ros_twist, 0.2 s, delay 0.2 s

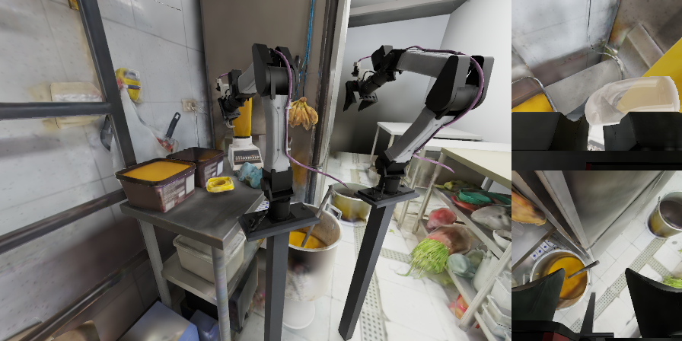R 275 -277 896, 83 -1 -55, -2 -100 0, 87. L 500 280 835, 89 22 -41, 28 -95 11, 14. Camera -411 456 929, 88 -32 -36, -34 -94 0

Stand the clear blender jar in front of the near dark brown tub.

right_twist: {linear: {x: 0.000, y: 0.000, z: 0.000}, angular: {x: 0.00, y: 0.00, z: 0.00}}
right_gripper: {position: 0.087}
left_twist: {linear: {x: 0.001, y: 0.000, z: 0.041}, angular: {x: -0.02, y: -0.11, z: 0.04}}
left_gripper: {position: 0.000}
